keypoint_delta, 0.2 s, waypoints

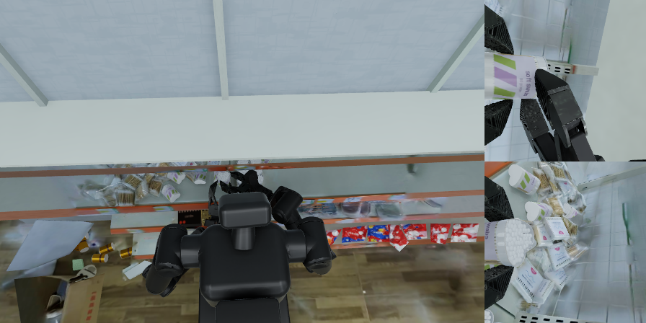R -78 1144 573, -73 36 58, 66 13 74, 53. L -83 1174 569, 19 -44 88, 97 -4 -23, 58. Camera 1289, 0 87 50, 100 0 0

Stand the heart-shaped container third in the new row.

R500500500507501508492498491 L496503483519499496481501505
